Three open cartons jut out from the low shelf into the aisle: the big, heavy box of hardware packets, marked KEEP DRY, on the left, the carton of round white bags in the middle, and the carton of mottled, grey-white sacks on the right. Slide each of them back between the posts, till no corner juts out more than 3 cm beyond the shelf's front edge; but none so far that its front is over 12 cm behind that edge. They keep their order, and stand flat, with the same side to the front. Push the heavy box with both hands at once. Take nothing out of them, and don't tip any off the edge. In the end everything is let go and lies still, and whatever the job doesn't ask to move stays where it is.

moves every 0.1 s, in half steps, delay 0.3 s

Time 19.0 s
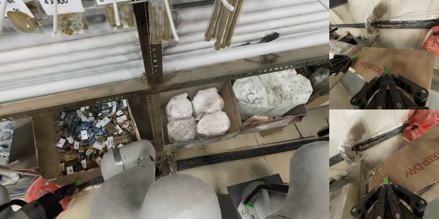C564 R453727285475588541404473499000e510579233 L401725265541566563417556496000e354608167

R476484550 L472486559502498509500
R472482559504502507500 L467484568505492514500
R468480566508502508500 L461482577509488514500
R500500500500500500500 L500500500500500500500
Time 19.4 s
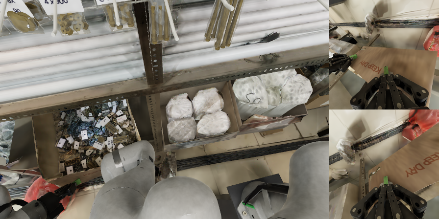C564 R453727286475588540404474499000e510579233 L401725265542566562417556496000e354608166

R500500500 L500500500500500500500
R504500493 L493502503
R502500492
R498504500505500503500e500502490 L502506500504496499500
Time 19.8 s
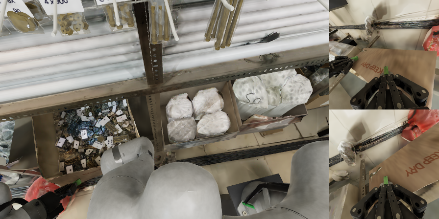C564 R453727286475589538404473500000e509578237 L402725265541568561416554497001e352605169

R491502510511500505500e502512476 L493508511509490498500
R488498516510498502500 L489502520507492497500
R487494520 L487496521
R484488533500502502500 L481490539501500504500
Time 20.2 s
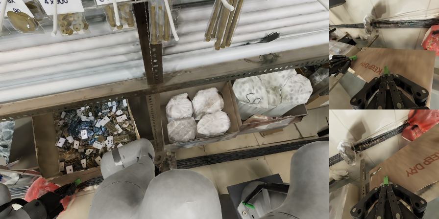C564 R453727286475588540404473499000e509579234 L401725266540567563416554496000e353606168

R476484548 L475488554502498509500
R472482557504502507500 L471486563505492514500
R468480566512500509500e496494534 L466484572509488514500
R466480574514502511500 L463482579509488514500
